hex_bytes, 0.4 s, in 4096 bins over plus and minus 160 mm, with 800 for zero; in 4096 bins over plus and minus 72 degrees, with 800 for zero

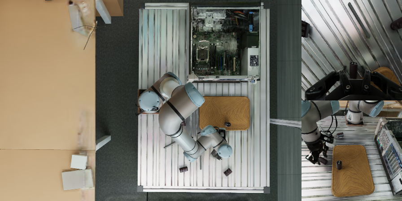R 376 1992 -202, 7 99 10, -83 0 56, 56. Camera 2010, -2 100 2, 100 2 0

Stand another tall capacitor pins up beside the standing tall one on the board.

8588077228034637FF5EC
